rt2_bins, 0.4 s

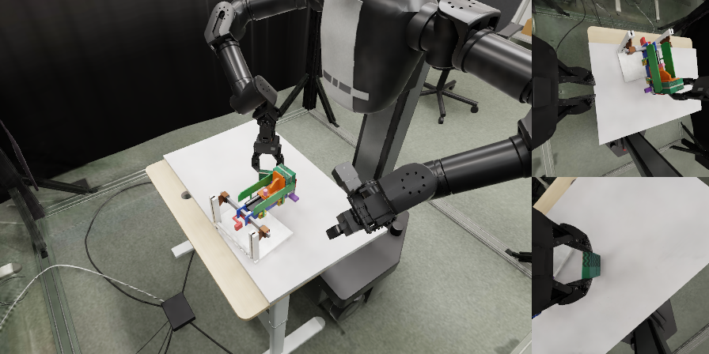R 253 -138 62, -1 0 -100, -72 70 1, 61. L 300 270 174, -5 -42 -91, -99 13 0, 20. Camera 788 645 964, -40 -59 -70, -83 56 0

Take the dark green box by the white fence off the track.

0 128 129 127 128 128 127 37 128 128 128 128 128 128 197
